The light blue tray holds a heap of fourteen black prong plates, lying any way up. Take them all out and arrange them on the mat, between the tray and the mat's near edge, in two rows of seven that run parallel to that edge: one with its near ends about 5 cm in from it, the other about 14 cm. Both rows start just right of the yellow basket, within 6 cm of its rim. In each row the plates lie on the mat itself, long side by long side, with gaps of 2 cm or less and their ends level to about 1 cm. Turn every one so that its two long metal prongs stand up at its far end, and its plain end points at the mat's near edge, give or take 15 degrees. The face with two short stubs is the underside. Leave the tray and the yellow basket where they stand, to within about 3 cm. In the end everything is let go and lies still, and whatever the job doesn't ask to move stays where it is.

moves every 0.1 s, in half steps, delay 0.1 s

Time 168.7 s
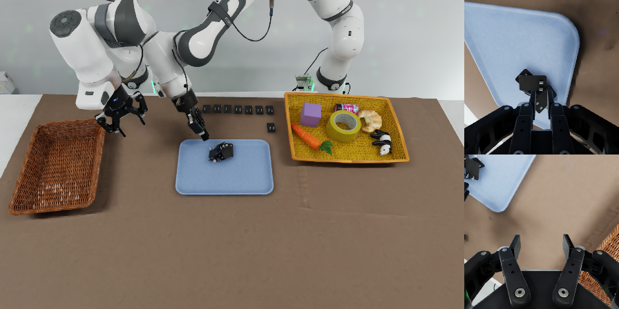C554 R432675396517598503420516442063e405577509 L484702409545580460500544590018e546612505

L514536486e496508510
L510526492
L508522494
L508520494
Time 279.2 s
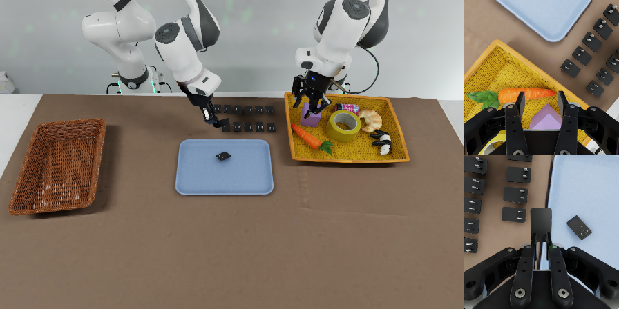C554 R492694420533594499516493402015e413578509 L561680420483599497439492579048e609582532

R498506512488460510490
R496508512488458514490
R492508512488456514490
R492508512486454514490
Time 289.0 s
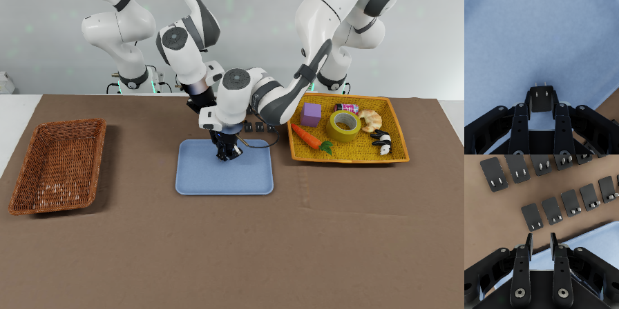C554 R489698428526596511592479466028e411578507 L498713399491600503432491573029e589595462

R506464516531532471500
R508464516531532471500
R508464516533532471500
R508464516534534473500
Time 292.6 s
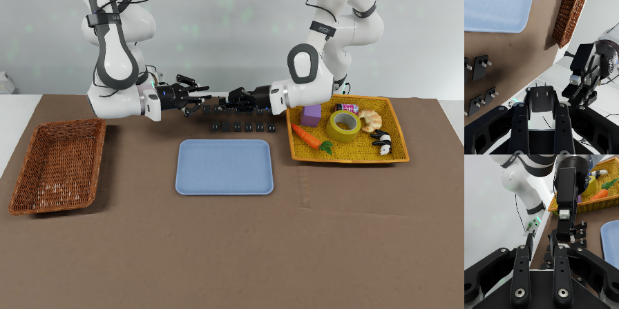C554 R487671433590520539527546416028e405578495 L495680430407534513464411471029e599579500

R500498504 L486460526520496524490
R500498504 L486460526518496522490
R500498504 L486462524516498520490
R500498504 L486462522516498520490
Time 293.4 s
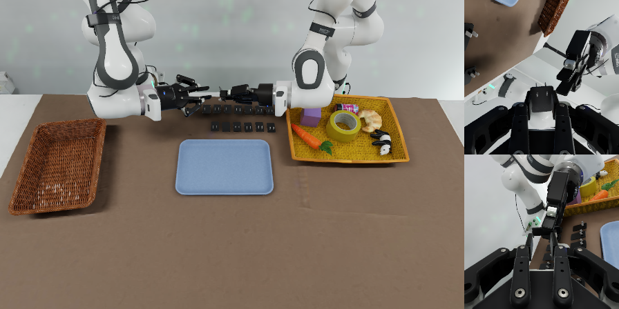C554 R487671433590520539527545415028e405578495 L496676437402514513482413454029e599579500

R500498504 L484470506508500510490
R500498504 L484474504506500508490
R500500504 L484474504506502506490
R500502504 L484474504504502506490
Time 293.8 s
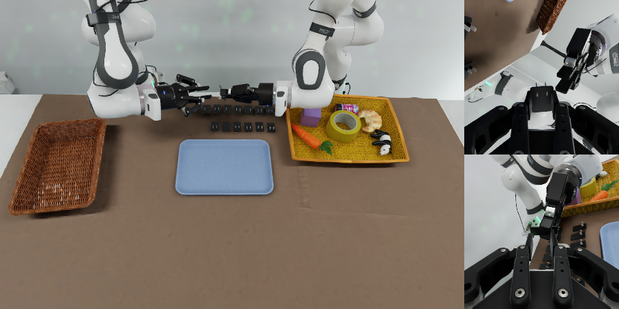C554 R487670433590520539527545415028e405578495 L496676437401512513484414452029e599579500

R500502504 L486478502504502504490
R500502504 L488482498
L492488496
L496492496
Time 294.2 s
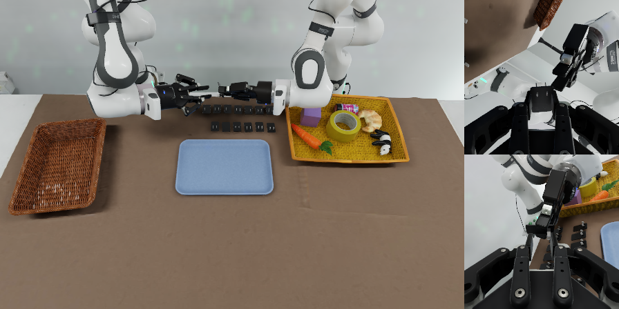C554 R487670434590520539527545415028e405577495 L494673438401509514485415450029e600579500

hold
hold
hold
hold
R514504506500502496540
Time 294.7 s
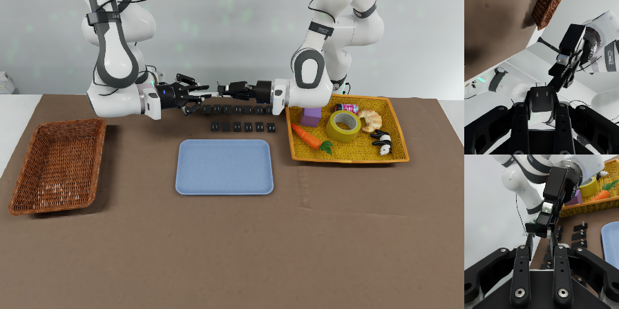C554 R487670434590520539527545415028e405577496 L493672438401508514486415450029e600579500

R526506512500506492540
R536510519500506488540
R536516521498506488535
R528516514498506490523
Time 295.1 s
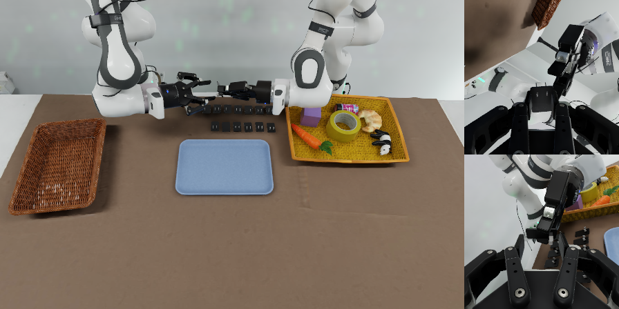C554 R490670435591516538527545415052e405577496 L493672438401509514486414450029e600579500

R516514506498504494511
R508512498
R504510494
R504510492
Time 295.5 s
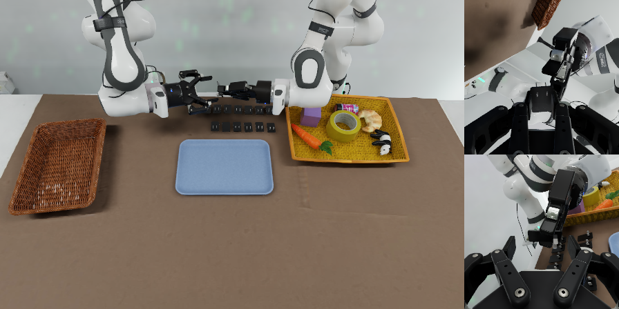C554 R493671438592512536528544415075e406577496 L493672438401509514486414450029e600579500

R512510496
R518512498
R522512500
R522514502
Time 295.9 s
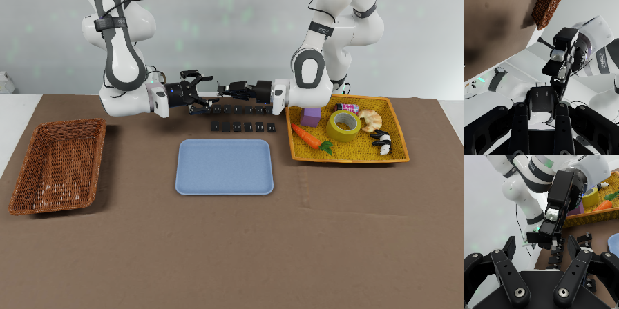C554 R494671438593512536527544414075e406577496 L493672438401509514486414450029e600579500

R522514502
R520514502
R518514500
R514512498
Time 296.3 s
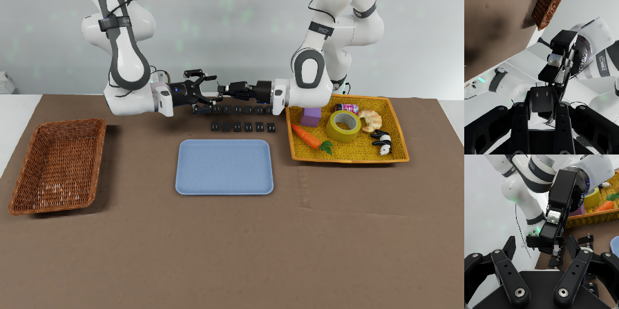C554 R497671439593512536527543414075e406577496 L493672438401509514486415450029e600579500

R508512496
R506512496
R504510494
R504510494
R504510494
R504510494
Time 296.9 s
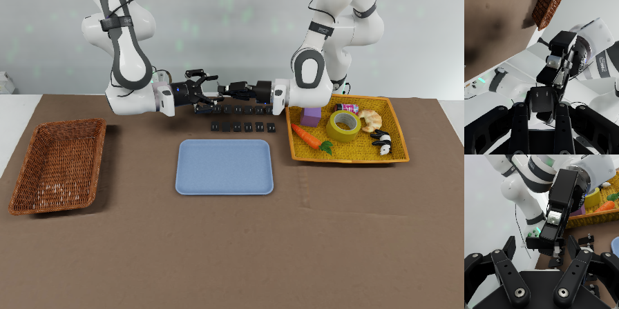C554 R497671440593512536527543414075e407577496 L494672438401509514486415450029e600579500

R504508496
R504506496
R504504496
R502500496
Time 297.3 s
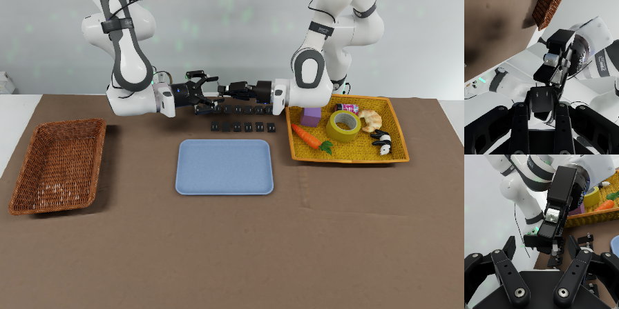C554 R498673440593512535527543414075e407578495 L494672438401509514485415450029e600579500

R502498494
R502496494
R502496496
hold
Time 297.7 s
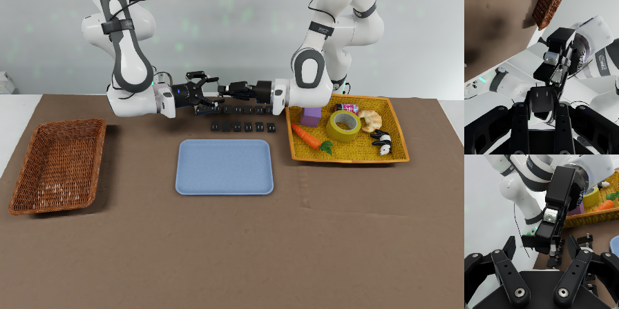C554 R498673439593512535527543414075e407578494 L494672438401509514485414450029e600579500

hold
hold
R498500502500500502460
R498500502500500502460
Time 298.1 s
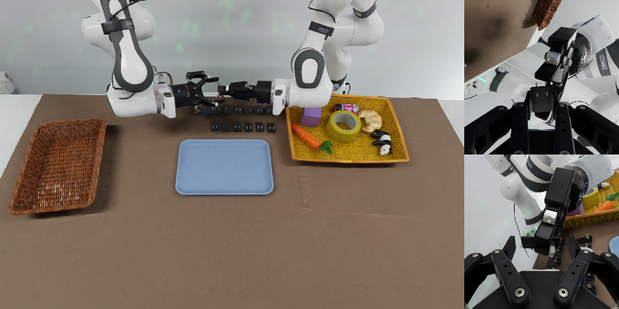C554 R498672439593512535527543414075e407578494 L494672438401509514485415450029e600579500

R498500502500500502460
R498500502500500502460
R498500502500500500460
R498500502500500500460
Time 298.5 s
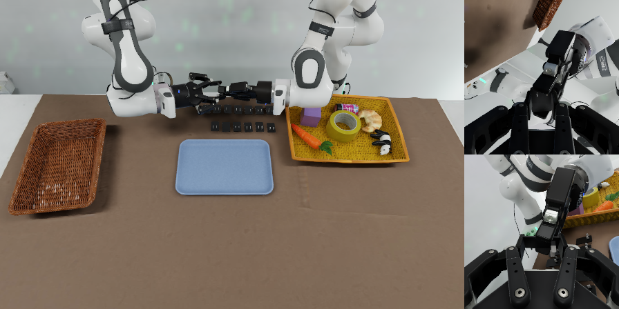C554 R498672439593512535527543414050e407578494 L494673437401509513485415450029e600579500

R498500502500500500460
hold
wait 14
L498498500500500502516
L498498500500500502516
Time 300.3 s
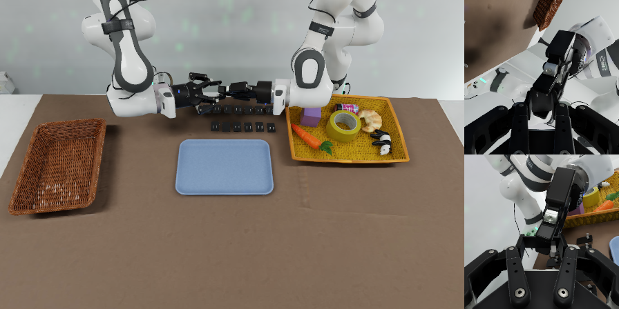C554 R498673439593512535527543414050e407578494 L494673438401509514485415450029e600579500

L498498500500500502516
L500502496498498500509
L504506488
L504506486
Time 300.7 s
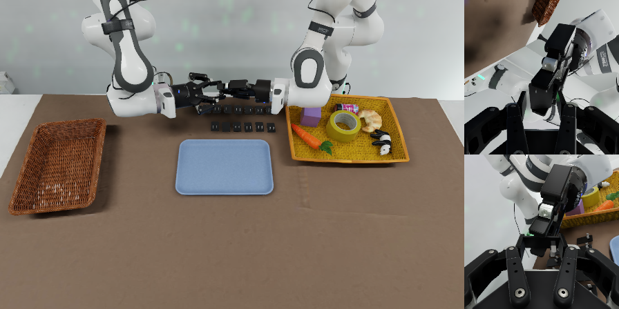C554 R498673439593512535527543414050e407578494 L493672439401508515486415450045e599579500

L504506488
L504506488
L504504490
L502502492
L500500496
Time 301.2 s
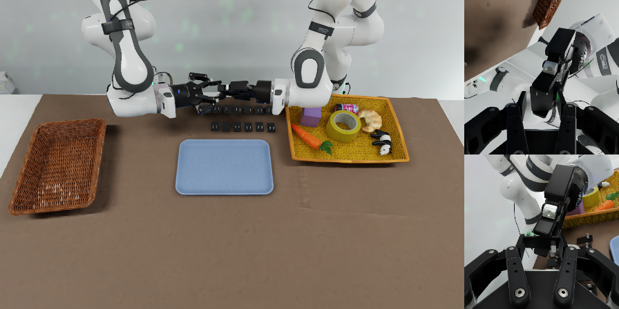C554 R498673439593512535527543414050e407578494 L494672438401509514485415450045e600579500

R484498494498500506490 L514498496
R470496487496500510490 L528496496
R458498483492500524490 L542496497500500498500
R454498481487500534490 L550498501498502494500
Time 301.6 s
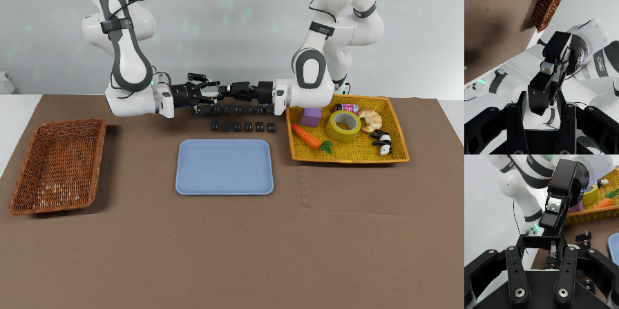C554 R496674438592516536526542413050e407578496 L495672436401509512486414451045e600579501

R456502483485500544490 L554498509496504490500
R460504485481500548490 L554498511496506484500
R466512487481500550490 L552498513494506476500
R472522492481500550490 L552500513493506470500
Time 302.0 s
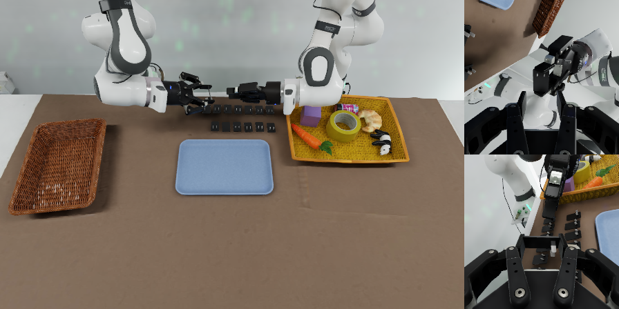C554 R488676436586538534518539410050e404577505 L502672434402514511483413454045e600579506

R476532494481500550490 L554504509491504466500
R478538496481500550490 L554508507489504464500
R482542498481500550490 L556510503489504462500
R484544500481500550490 L556512501489504462500
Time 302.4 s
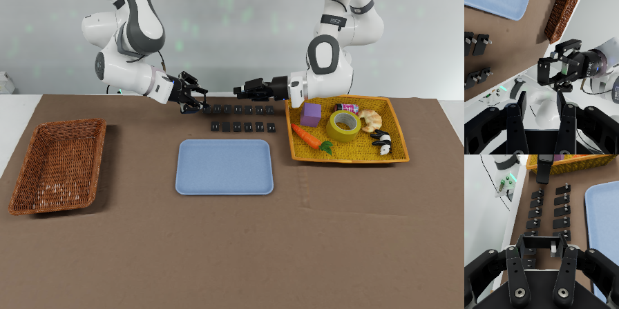C554 R485680434575560529510533406050e404578513 L507671433404527511471413459045e600579515

R486546500483500550490 L556514499491504462500
R486546502483500548490 L554514497491504462500
R488546502483500548490 L552514495491504462500
R488546502481498548490 L550512493491504462500
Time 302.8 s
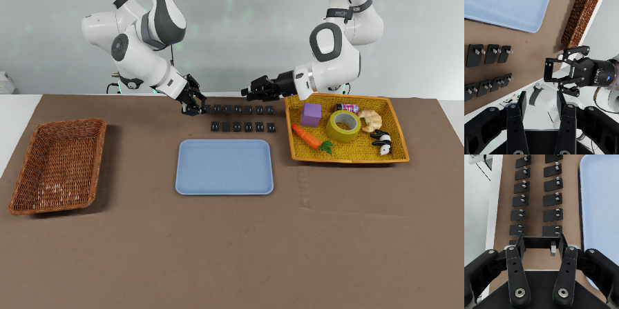C554 R482687434556580522503525403050e406578518 L514673432411544509456417467045e598581525

R490546504481498550490 L548510489491504462500
R492546504481498550490 L546510489491506462500
R496546502481500548490 L546512487491506462500
R498546500481500548490 L544514487491506462500
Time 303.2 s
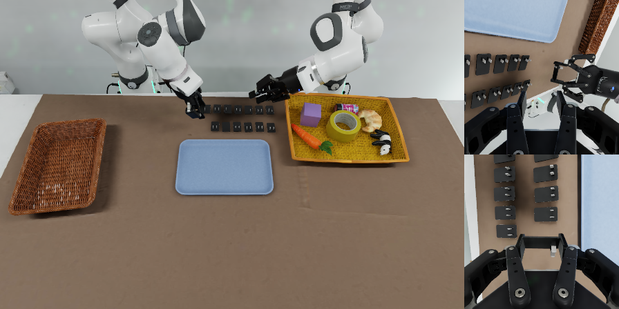C554 R479696434529595512498513401050e410579520 L522674429421561507439425474045e597583531

R500546498483498546490 L544516485491506462500
R506548498485498546490 L546516485491506460500
R514548496489498536490 L546514485491506460500
R524548494496498524490 L546514483491506460500
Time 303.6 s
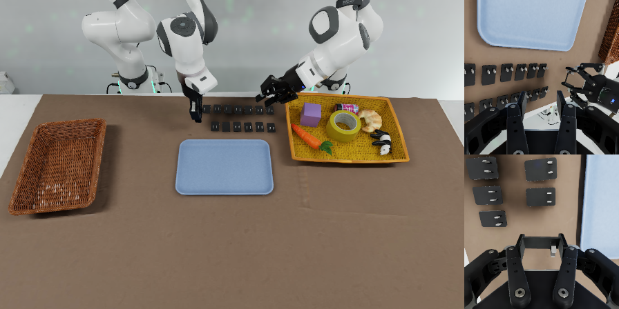C554 R476702434503600500496500400050e415580522 L529675427433574504426435481045e595584534

R528534494502498510490 L546514483493508460500
R530522495 L548514483493508460500
R530510495506498498490 L548512483493508462500
R530504495 L548512481493506462500
